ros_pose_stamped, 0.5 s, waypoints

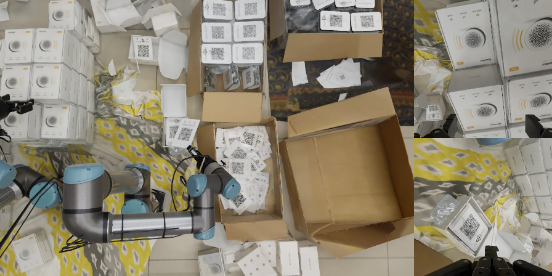R 316 -388 253, 43 62 -66, 36 55 75, 2. L 375 263 441, 49 1 -87, 1 100 2, 88. Camera 250 -476 1529, 10 2 -100, 18 -98 0
right_pose: {position: {x: 0.3159, y: -0.3882, z: 0.2528}, orientation: {x: 0.265, y: 0.872, z: 0.393, w: 0.126}}
right_gripper: {position: 0.0018}
left_pose: {position: {x: 0.3750, y: 0.2630, z: 0.4408}, orientation: {x: 0.005, y: 0.968, z: 0.007, w: 0.251}}
left_gripper: {position: 0.0876}

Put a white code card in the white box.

right_pose: {position: {x: 0.3300, y: -0.3438, z: 0.1907}, orientation: {x: 0.159, y: 0.880, z: 0.445, w: 0.042}}
right_gripper: {position: 0.0000}
